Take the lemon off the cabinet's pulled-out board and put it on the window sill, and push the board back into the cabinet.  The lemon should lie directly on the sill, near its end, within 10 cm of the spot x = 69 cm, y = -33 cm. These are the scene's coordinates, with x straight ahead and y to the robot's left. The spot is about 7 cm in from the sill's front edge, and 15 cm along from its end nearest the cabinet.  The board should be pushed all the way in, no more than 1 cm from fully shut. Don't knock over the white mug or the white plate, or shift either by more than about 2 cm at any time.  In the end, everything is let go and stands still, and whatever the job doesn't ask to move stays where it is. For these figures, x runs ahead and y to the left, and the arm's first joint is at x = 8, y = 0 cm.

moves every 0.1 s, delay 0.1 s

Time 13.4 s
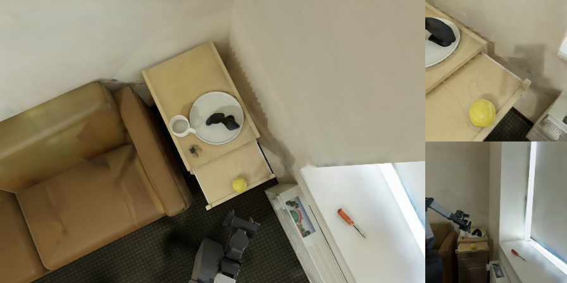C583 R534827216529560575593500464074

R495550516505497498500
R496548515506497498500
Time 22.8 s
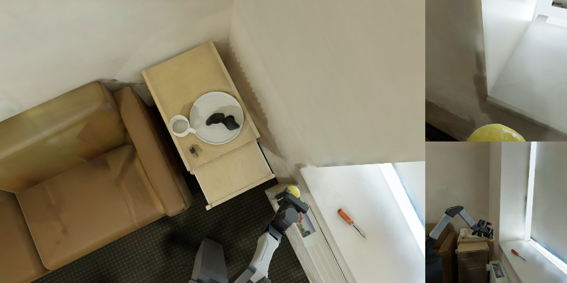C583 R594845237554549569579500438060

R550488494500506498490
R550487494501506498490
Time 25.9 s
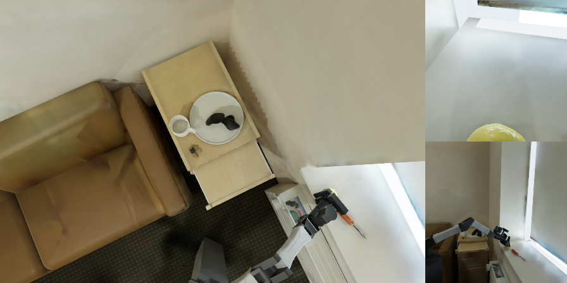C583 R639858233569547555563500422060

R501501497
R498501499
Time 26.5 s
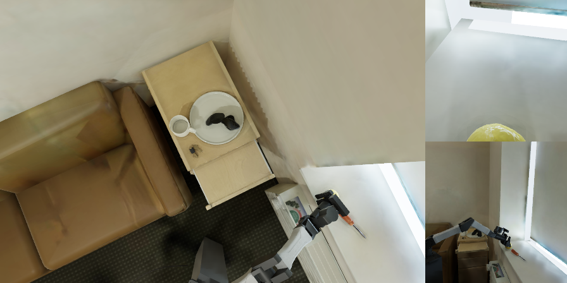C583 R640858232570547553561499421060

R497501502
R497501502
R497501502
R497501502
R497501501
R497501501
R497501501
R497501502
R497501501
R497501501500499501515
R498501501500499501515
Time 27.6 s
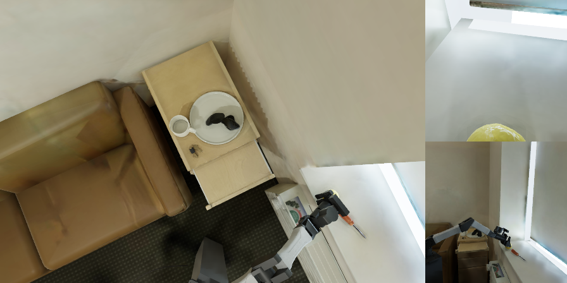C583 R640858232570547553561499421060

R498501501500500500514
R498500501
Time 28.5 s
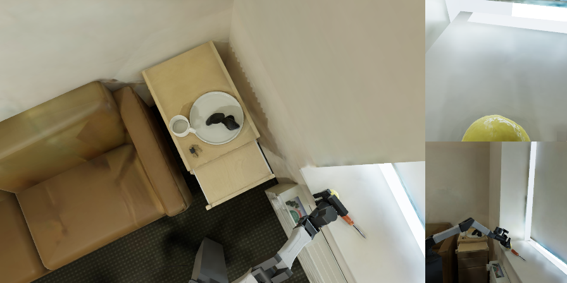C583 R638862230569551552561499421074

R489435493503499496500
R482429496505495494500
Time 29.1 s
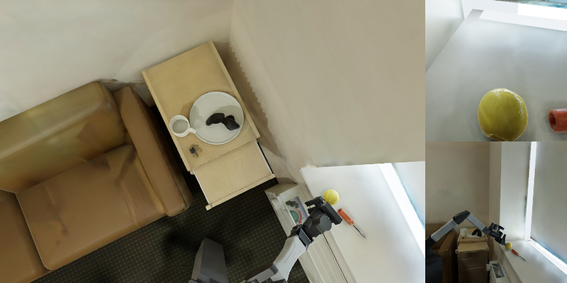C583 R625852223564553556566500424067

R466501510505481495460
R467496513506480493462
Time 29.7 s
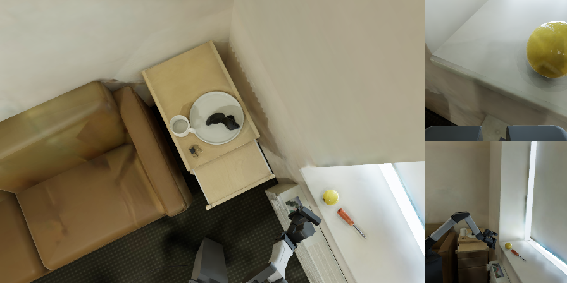C583 R605866220546557568581503442000

R469488516508479491500
R468491515508479492500
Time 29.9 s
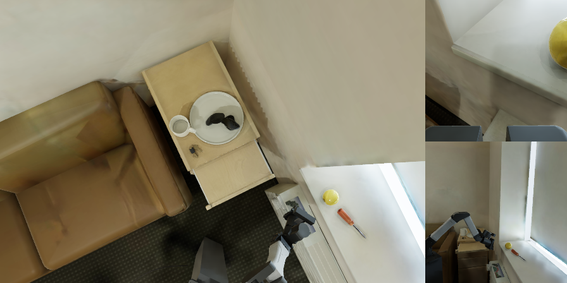C583 R599869220540556573586504449000

R468493515508479492500
R467495515508480492500
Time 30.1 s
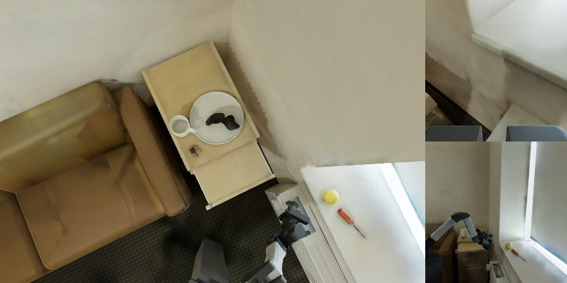C583 R593871220534555577590504457000

R466500514507480493500
R464504513506479493500
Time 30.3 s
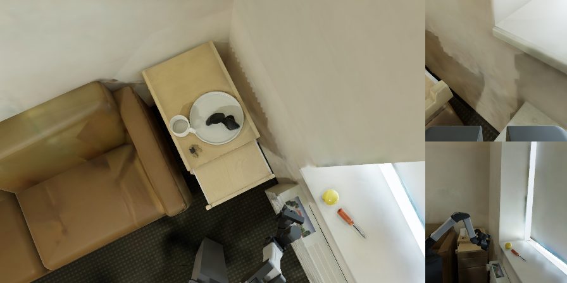C583 R588873221528553580593504464000

R464509511506479494500
R461516509505480495500
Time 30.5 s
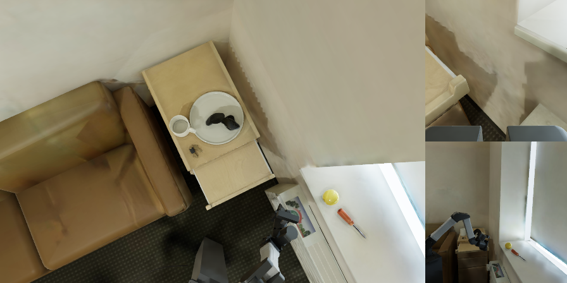C583 R583874221522551583596503473000

R459522506504480497500
R457524505503480498500
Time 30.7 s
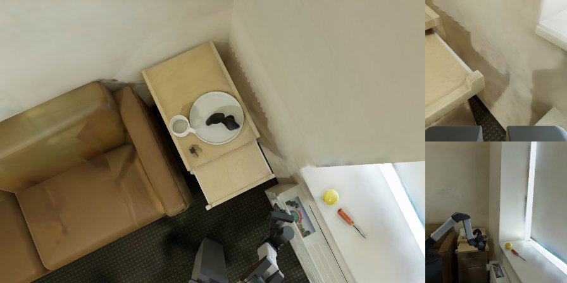C583 R577876222515550586598503481000

R457522509503480497500
R458519513504481497500
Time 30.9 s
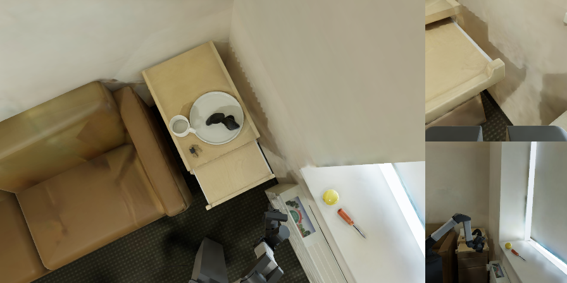C583 R571881221507550586599504489000

R461517515504482497500
R471511512504486497500
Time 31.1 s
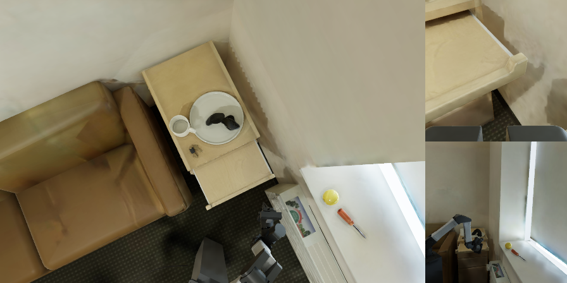C583 R564884223500550587600503498000

R478508514504490497500
R483505515504492497500
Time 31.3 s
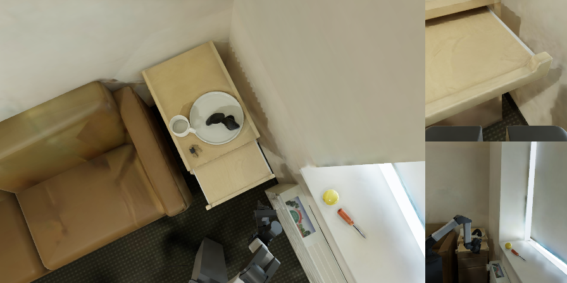C583 R559886224495549587600503504000

R484504517503493497500
R486504517503494498500
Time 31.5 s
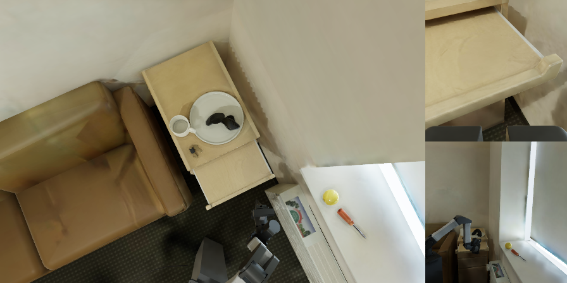C583 R557887226493549587600503507000

R490502516503495498500
R495502515503496498500
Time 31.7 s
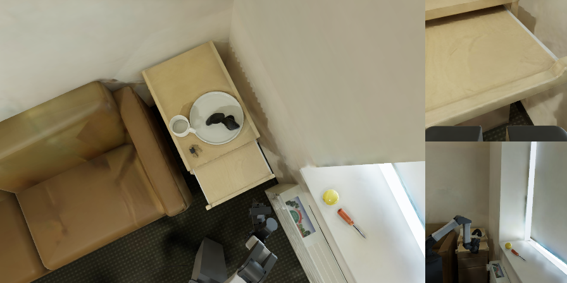C583 R554888227490549586599503510000

R498501516503497497500
R498500516504497497500
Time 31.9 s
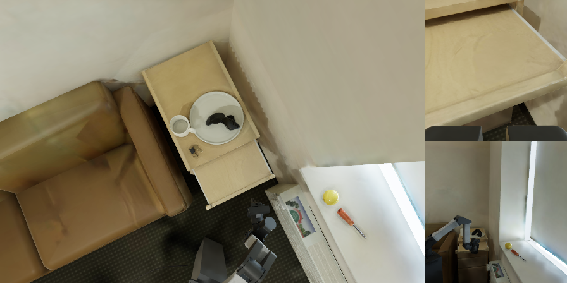C583 R552889228489549586599503511000

R497500516503497498500
R497501515503497498500
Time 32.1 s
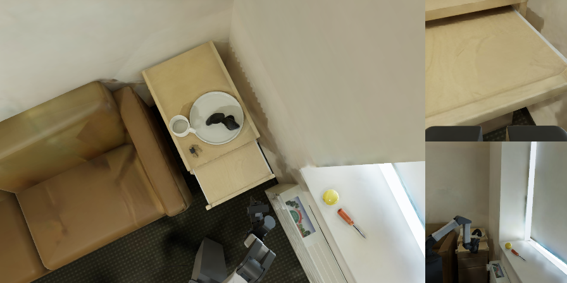C583 R551889229488549586599503512000

R500500513503498498500
R502500510503499498500
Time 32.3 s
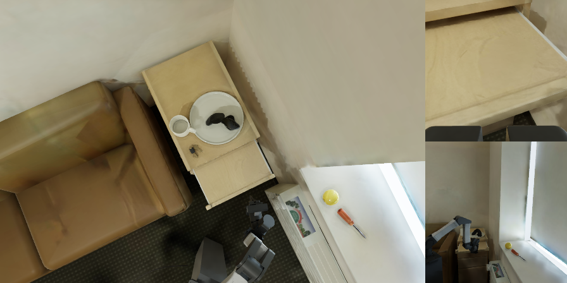C583 R550889230487549586599503514000

R503500508502499498500
R503500509503499498500
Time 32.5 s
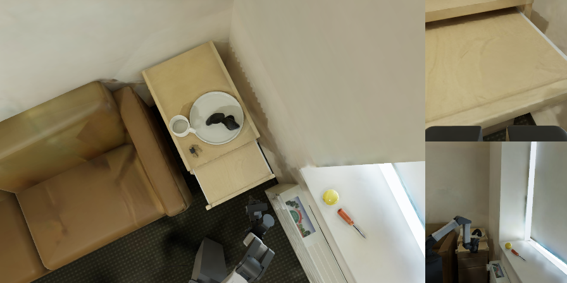C583 R550889230487549586599503514000

R503500508503499498500
R503500508503499498500
R502499507
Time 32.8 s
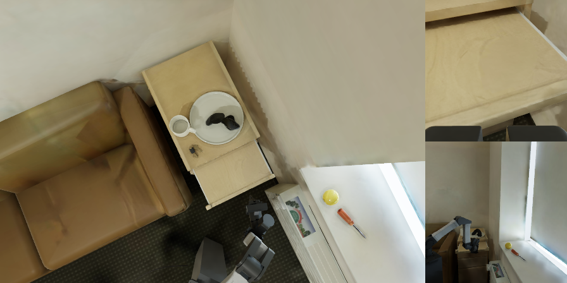C583 R551890231487548587599502514000

R501498506
R500498504
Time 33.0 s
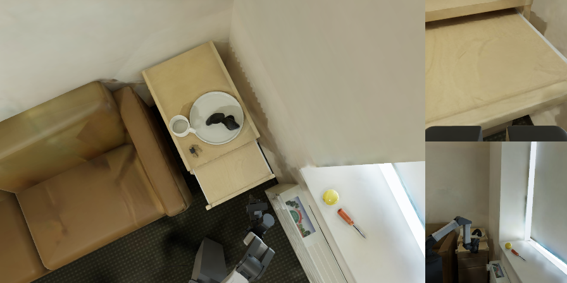C583 R551890232487547587599501514000

R500499502
hold
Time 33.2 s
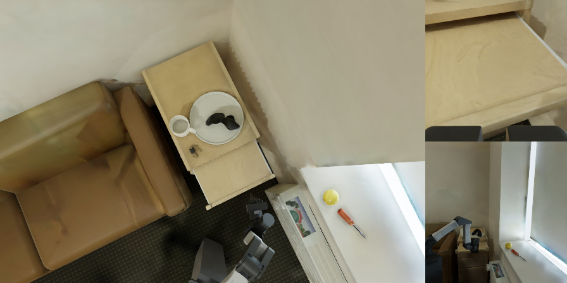C583 R551889232487547588599500515000

hold
hold
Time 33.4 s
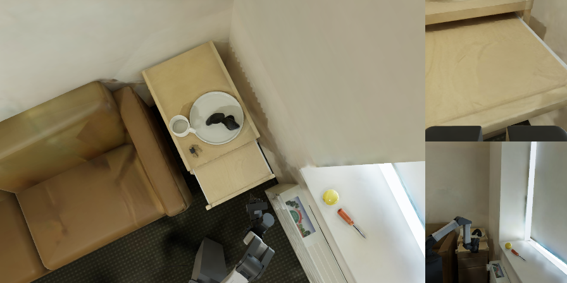C583 R551889232487546588599500515000

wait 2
R495500508
R491500517501498501500
R485500529502497501500
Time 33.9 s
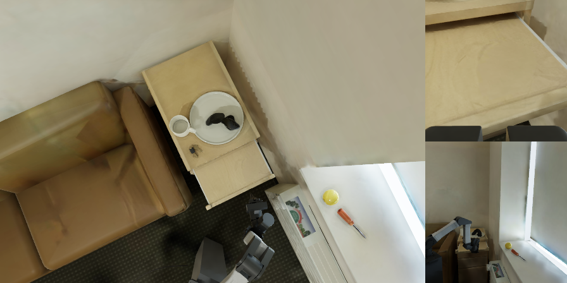C583 R551889234486546588599500516000

R481500536502497502500
R483501533501499503500
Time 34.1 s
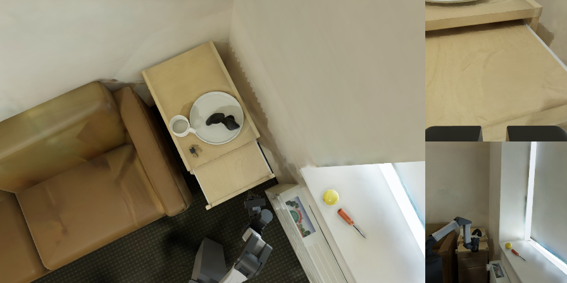C583 R549889238484544588598499519000

R481501537501499503500
R480501538501500503500
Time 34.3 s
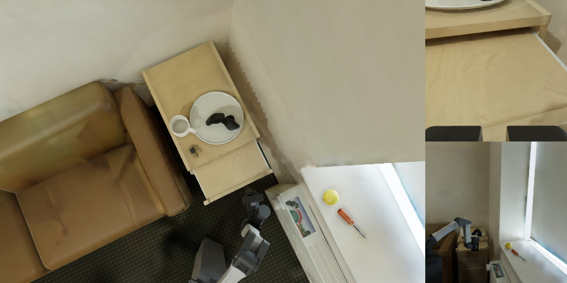C583 R546889244481542589598498521000

R480501538501500503500
R479502539500500503500
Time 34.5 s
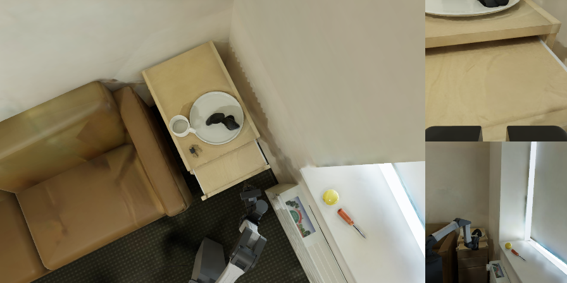C583 R543889250479541589597498523000

R479502540500499503500
R480502539500499503500
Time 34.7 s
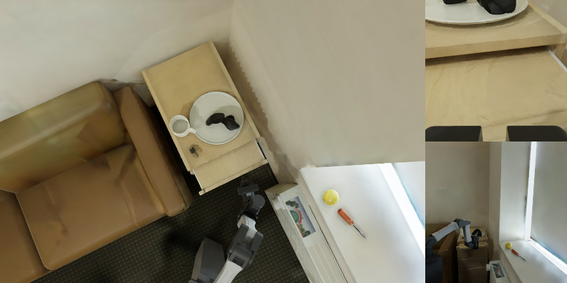C583 R540889257478539589597498525000

R479502539500499503500
R480502538500500503500
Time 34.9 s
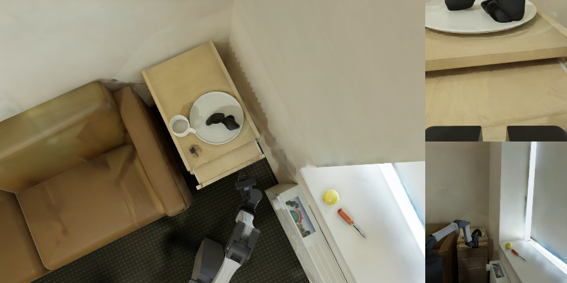C583 R537889263475537589596498528000

R481503535499500503500
R486503525498501503500
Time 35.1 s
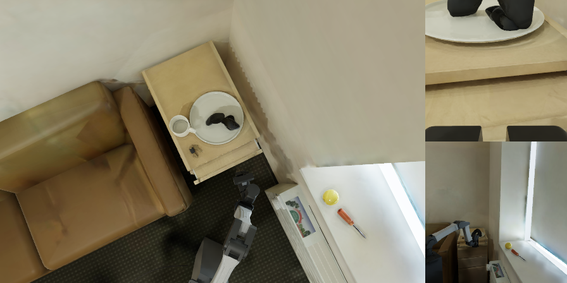C583 R534889269473535590595498530000

R488503520498502503500
R490503517498502503500
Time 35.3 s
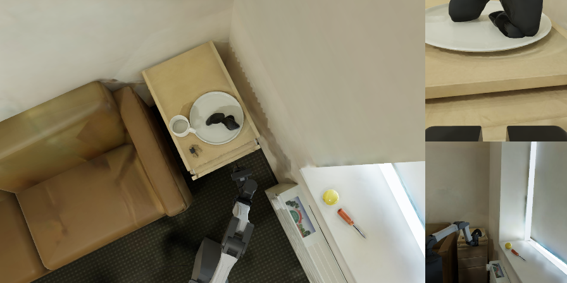C583 R532889274472534590595497531000

R489503518498501503500
R490503516498501502500
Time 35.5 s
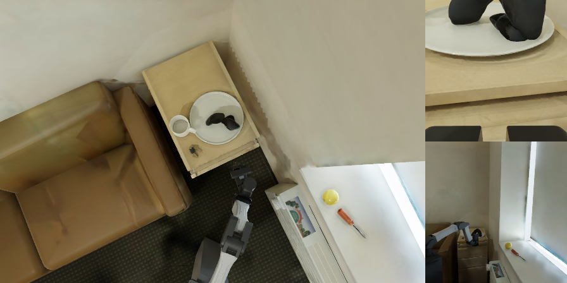C583 R531889276471533590595498532000

R492503513498502502500
R493503511498502502500
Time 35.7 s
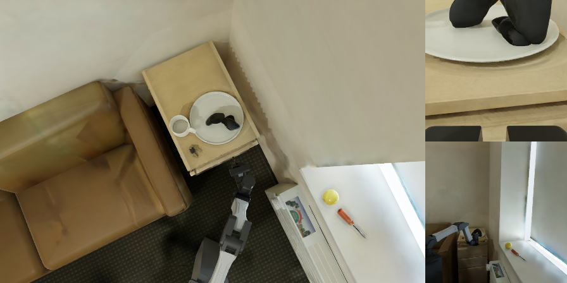C583 R529889279470533590595498532000

R493503510498502502500
R493503510497502502500
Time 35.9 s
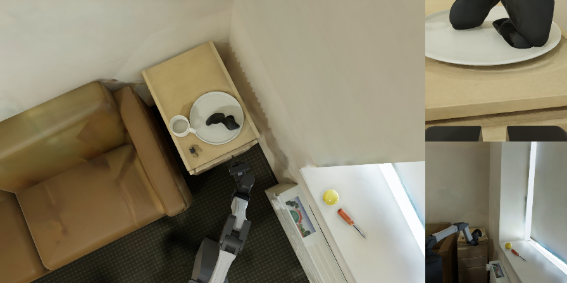C583 R529889280469532590594498533000

R493503510497502502500
R494504509497502502500
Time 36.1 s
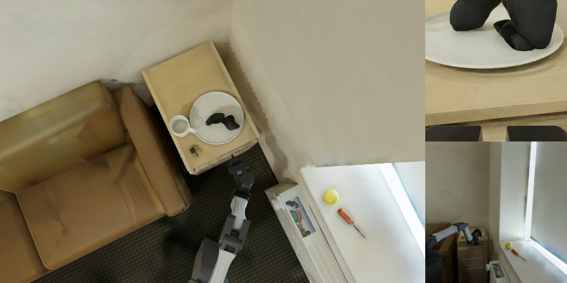C583 R528889282469532589594498533000

R494504507498502502500
R494503507
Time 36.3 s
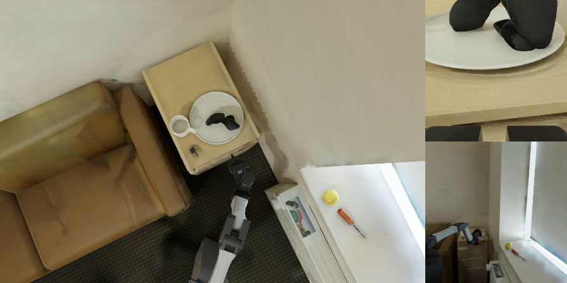C583 R528889282468532589594500534000

R494503507499503500500
R494503507499503499500
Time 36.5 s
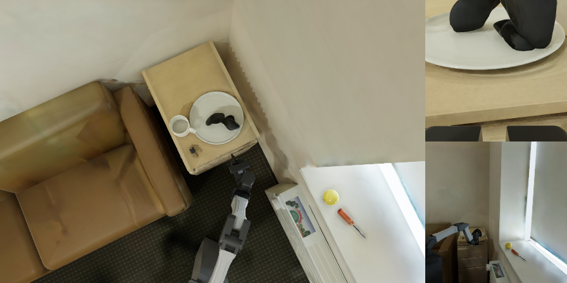C583 R528889282467532589594501534000

R494503507499503499500
R494503507499503499500
R494503507499503499500
R494503507499503499500
R501500494499503499540
R507497481499503499540
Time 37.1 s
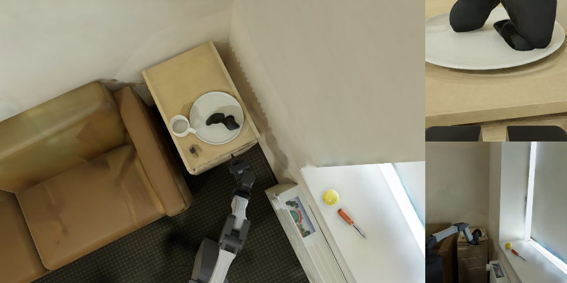C583 R528889282468532589594500534004

R507497474498502500540
R515480464499501500540
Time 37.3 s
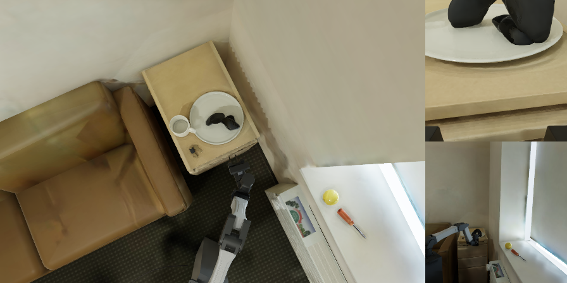C583 R527892278469534589595502533038

R526452466503501498527
R535429475508501496516
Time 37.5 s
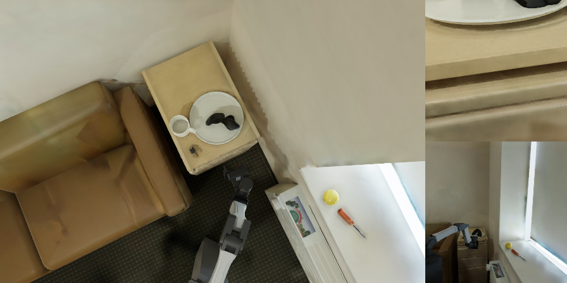C583 R526897269467540585594508533066

R532431495512501494500
R525436498511500494500
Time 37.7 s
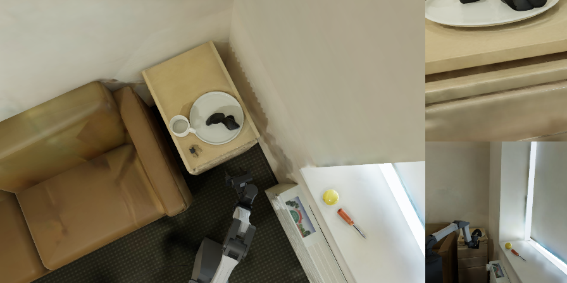C583 R531890264469539586595507531074

R515450489507499496500
R510458477502498498500
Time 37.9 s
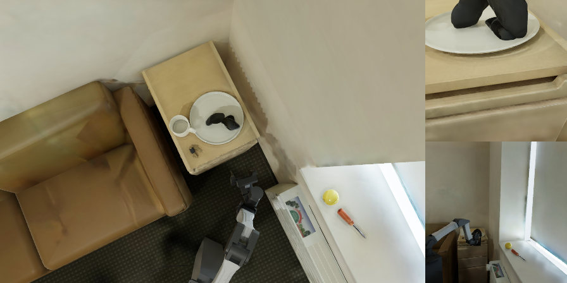C583 R535882264470535589595503531074

R510466484502499498500
R512471492503500498500
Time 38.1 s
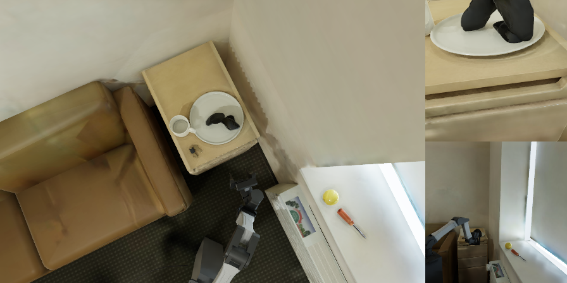C583 R535878261469535588595503532074

R509479497
R503485497
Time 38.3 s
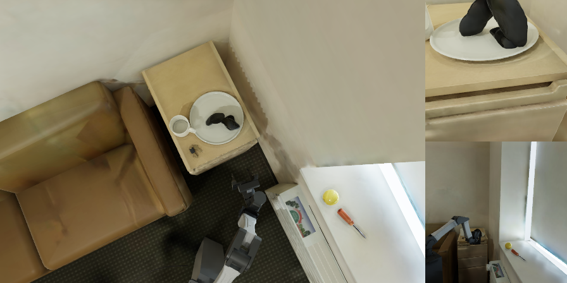C583 R537876260469534589595502532074

R503485497
R504486497
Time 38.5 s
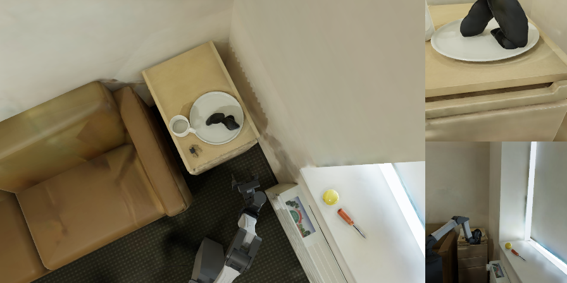C583 R536876260469534589595502532074

R504486499
R505489500
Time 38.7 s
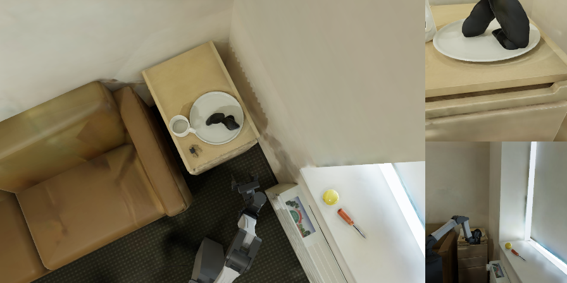C583 R536874259469534589594502533074

R503495499
R501502498
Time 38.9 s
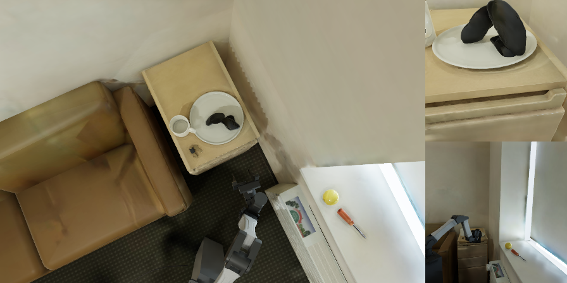C583 R538871260469532590595500532074

R498506497
R498506498
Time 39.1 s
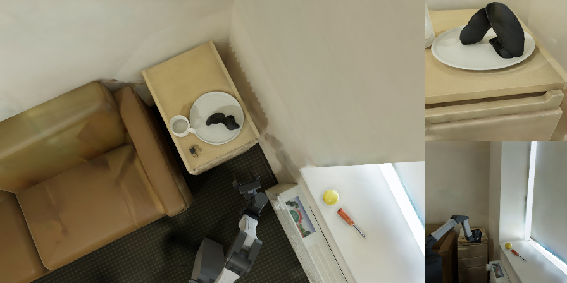C583 R538871260470532590595500532074

R498504498
R499503499
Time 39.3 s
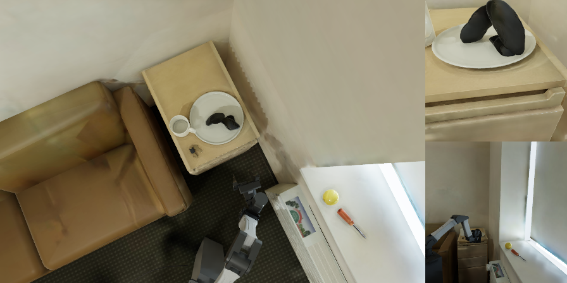C583 R538871260469533589595501532074

R499503500
hold
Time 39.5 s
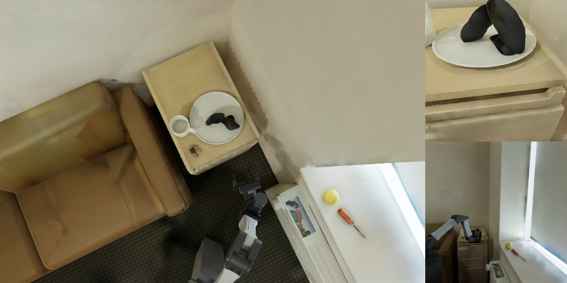C583 R538872259469533589595501532074

hold
hold
